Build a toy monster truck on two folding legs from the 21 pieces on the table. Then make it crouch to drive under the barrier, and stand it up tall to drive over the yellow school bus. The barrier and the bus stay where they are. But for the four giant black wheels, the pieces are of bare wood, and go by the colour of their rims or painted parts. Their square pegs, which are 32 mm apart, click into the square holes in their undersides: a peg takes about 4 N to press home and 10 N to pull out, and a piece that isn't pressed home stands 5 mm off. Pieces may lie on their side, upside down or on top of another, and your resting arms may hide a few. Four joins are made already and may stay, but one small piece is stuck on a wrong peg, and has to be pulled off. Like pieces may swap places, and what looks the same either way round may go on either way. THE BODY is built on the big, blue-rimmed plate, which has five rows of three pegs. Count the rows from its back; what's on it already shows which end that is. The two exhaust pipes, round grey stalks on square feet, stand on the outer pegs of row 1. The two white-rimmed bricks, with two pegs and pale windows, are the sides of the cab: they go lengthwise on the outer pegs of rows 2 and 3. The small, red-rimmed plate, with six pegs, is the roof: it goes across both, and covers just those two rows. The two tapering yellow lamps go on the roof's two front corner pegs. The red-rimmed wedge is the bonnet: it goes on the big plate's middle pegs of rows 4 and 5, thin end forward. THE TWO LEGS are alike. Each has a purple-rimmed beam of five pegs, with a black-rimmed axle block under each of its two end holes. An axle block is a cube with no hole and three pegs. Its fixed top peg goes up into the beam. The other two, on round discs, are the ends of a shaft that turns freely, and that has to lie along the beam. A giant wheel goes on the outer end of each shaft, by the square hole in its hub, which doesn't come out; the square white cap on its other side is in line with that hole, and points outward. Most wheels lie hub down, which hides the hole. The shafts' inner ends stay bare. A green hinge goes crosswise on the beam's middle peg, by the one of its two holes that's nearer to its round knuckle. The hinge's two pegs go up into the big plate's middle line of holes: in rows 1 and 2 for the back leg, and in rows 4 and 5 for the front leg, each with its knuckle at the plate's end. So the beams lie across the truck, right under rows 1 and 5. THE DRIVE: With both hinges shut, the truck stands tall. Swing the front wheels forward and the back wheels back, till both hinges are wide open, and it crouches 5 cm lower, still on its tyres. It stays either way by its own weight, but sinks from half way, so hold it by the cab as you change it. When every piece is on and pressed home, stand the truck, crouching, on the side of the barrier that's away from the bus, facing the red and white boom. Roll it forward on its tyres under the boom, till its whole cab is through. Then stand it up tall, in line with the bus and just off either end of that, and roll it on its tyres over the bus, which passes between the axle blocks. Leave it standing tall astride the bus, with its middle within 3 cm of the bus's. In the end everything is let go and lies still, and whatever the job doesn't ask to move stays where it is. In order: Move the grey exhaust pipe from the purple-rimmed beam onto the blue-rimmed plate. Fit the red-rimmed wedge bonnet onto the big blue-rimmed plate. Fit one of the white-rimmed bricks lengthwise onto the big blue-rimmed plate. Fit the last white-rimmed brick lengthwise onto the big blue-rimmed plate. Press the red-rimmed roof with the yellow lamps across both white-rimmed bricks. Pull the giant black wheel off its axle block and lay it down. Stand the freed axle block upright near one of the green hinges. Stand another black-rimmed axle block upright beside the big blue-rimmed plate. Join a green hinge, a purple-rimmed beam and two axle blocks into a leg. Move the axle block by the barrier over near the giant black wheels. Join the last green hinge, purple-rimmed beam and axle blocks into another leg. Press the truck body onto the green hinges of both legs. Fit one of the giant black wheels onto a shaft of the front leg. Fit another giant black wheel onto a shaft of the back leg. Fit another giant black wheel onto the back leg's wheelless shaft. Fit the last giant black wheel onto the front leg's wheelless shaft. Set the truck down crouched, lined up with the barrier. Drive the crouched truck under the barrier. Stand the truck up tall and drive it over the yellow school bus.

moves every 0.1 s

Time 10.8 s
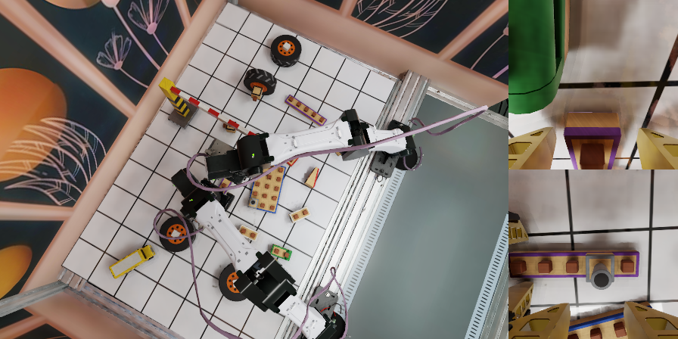C579 R487707290476596512549501587038 L469729276508597523414495550052

R499497500 L502500498
R499497500
R499497500
R499497499
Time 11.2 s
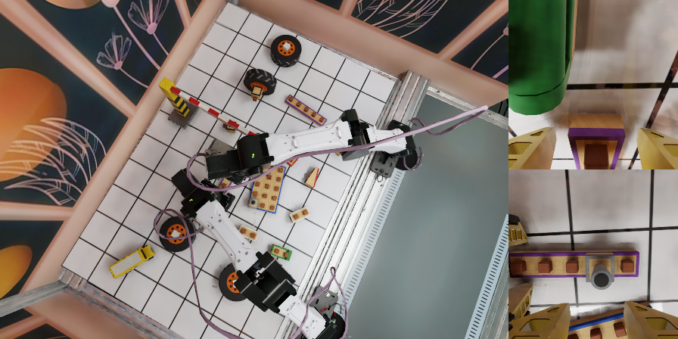C579 R487707290476596512549501587038 L469729276508597522414496550052

R499497499
R499497500
R499497500
R499497500
R499497499 L500499500501500500466
R499497499 L500499500501500500466
R499497500 L500499500500500500482
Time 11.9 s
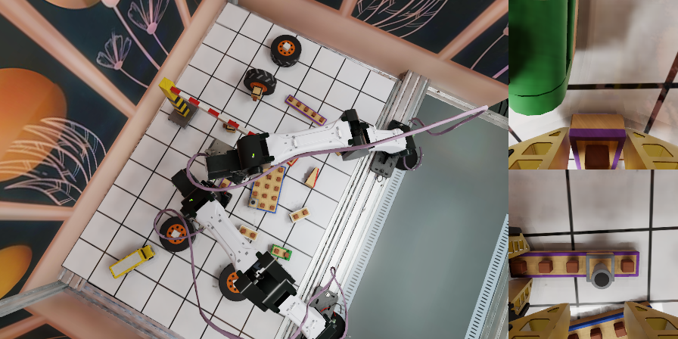C579 R487707290476596512549501587038 L469729275508597522414496550031

R499498500 L499500500500500501488
L499499500500500501488
L500499500500500500488
hold
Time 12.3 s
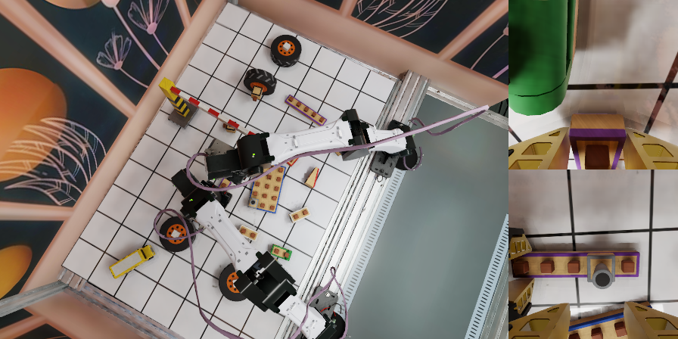C579 R487707290475596512549502587038 L469729275508597522414496550031

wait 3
R496507502500500502500
R492514503500500503500
R493521505
R491526505500500502500
R491527506
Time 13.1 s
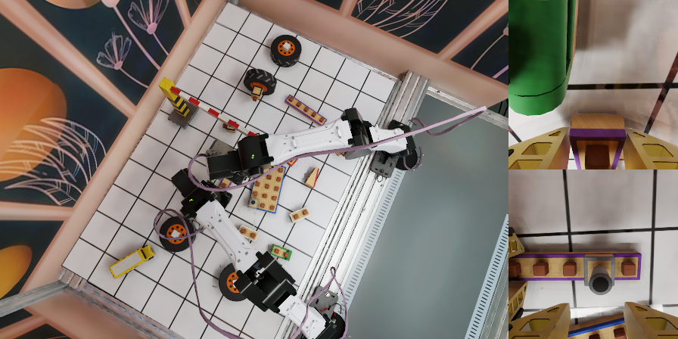C579 R487711291476596512549501587038 L469729275508597522414496550031

R491525506500501501500
R493520504
R495519503500500500500
R497520502
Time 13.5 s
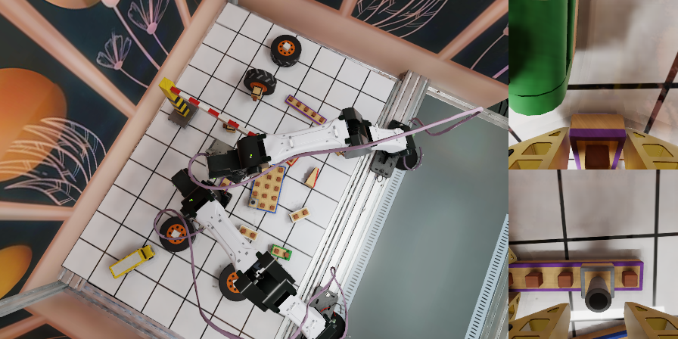C579 R486713292475596512549502587038 L469729275508597522414496550031

R497516502
R497516502
R497516502
R497516502
R497516502
R498516502
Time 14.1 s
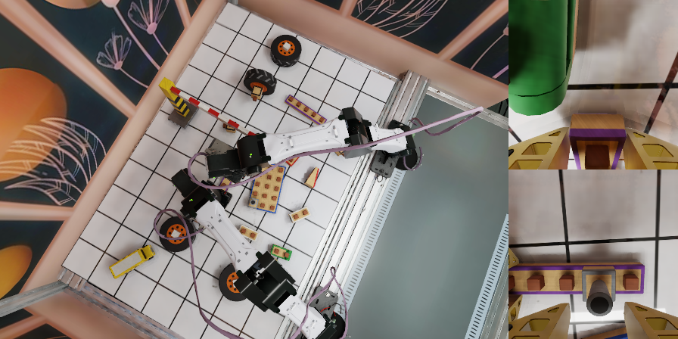C579 R485713292474596512549502587038 L469729275508597522414496550031

R500516502
R502514501
R502512500
R501509499
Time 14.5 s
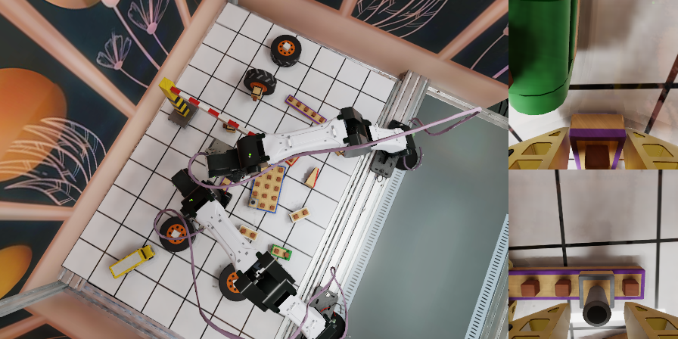C579 R485715292474596512549502587038 L469729275508597522414496550031

R501508499
R501506499
R501503499
hold
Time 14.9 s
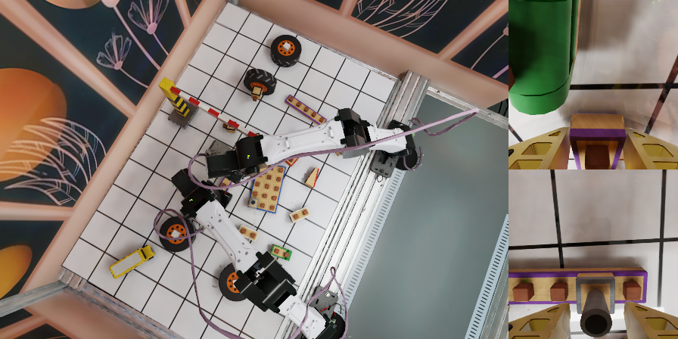C579 R485718293476596513549501587038 L469729275508597522414496550031

hold
hold
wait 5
R500499500500500500469
R500499500500500500469
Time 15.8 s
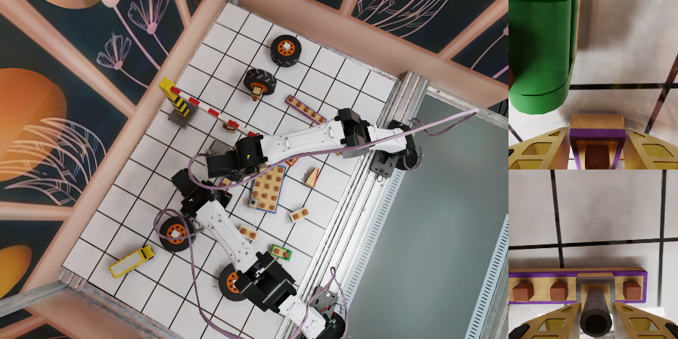C579 R485718292476596512549501587020 L469729275508597522414496550031

R500499500500500500485
R501499500500500500491
R501499500500500500491
R501499501500500500491
R501499501
R501499500
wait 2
L499500500501500501514
